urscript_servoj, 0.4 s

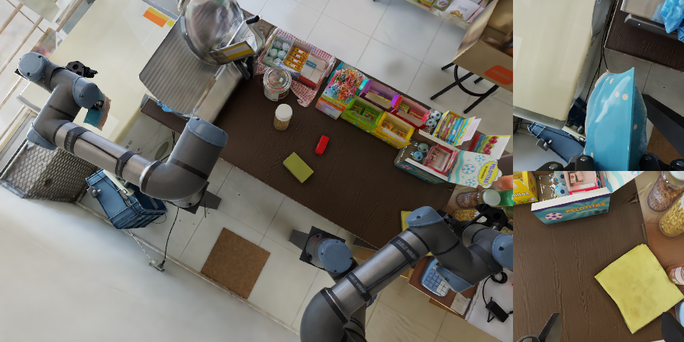R joints -120 -62 -115 -78 94 -13, 251 -619 333, 25 -8 -96, -29 -96 0, 87. L joints -3 -73 -107 -91 90 76, 150 695 309, 0 -1 -100, 19 -98 1, 28. Camera 12 -10 1330, 15 6 -99, 39 -92 0
servoj([-2.1022, -1.0878, -1.9993, -1.3694, 1.6334, -0.2291]) # right
rq_move(2) # right
servoj([-0.0500, -1.2689, -1.8649, -1.5815, 1.5735, 1.3299]) # left
rq_move(174) # left

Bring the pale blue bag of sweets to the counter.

rq_move(0) # right
servoj([-0.1506, -0.8601, -1.9923, -1.8624, 1.5735, 1.4303]) # left
rq_move(254) # left
